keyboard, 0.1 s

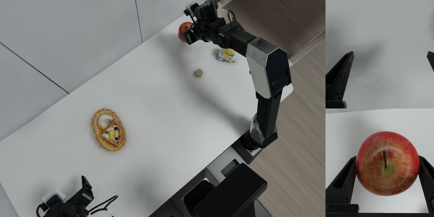R 104 724 524, -40 71 57, 82 1 57, 70. L -298 707 -83, -47 71 53, 75 0 67, 91. Camera 839, 0 97 26, 100 0 0

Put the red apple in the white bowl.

R> d7 r2 w5 e1 x41
